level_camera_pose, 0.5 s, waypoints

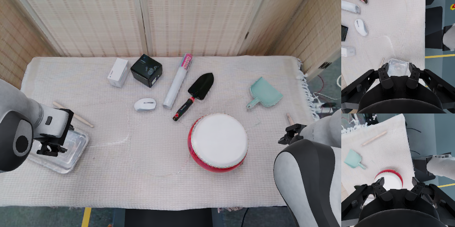R 299 562 94, -1 100 0, -24 -1 -97, 85. L -343 625 169, 2 100 0, -13 0 -99, 62. Camera 869, -1 93 38, 100 1 0
R575641274499600500476499403085 L414656292502600500487500401062

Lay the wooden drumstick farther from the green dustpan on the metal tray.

R589640268501600499459500409085 L402667308500600498473498404062
